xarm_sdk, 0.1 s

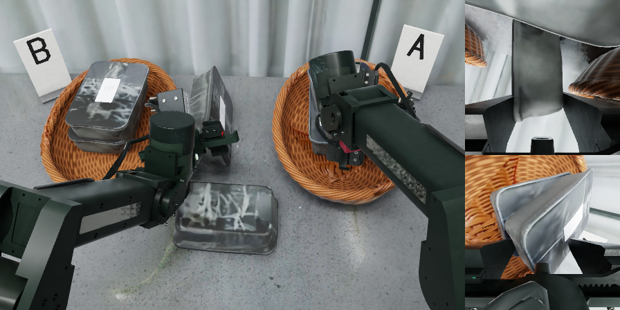R 588 -170 99, 67 -29 -68, 68 -11 72, 79. L 566 101 86, 90 -13 -41, 1 96 -27, 47. Camera -1 1 699, 64 5 -77, 4 -100 -3
right.set_servo_cartesian([588.3, -170.5, 98.7, 133.3, 7.3, 73.4])
right.set_gripper_position(804)
left.set_servo_cartesian([566.1, 101.3, 85.5, -146.5, 60.2, -150.5])
left.set_gripper_position(473)

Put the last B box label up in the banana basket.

right.set_servo_cartesian([570.7, -158.7, 109.8, 133.2, 6.1, 74.3])
right.set_gripper_position(808)
left.set_servo_cartesian([565.6, 101.4, 86.9, -147.3, 60.5, -151.8])
left.set_gripper_position(14)
